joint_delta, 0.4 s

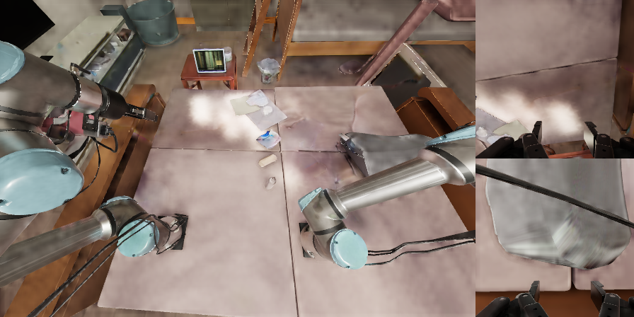R joints 23 -41 47 -96 -87 23, 453 -1052 146, 5 2 -100, 100 1 5, 68. L joints 58 -125 114 -105 -78 -18, 392 341 402, 48 -6 -88, 18 98 3, 56. Camera 69 -1 766, 42 4 -91, 4 -100 -2

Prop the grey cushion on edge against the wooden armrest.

R498516501498506496499 L459515506482509499501
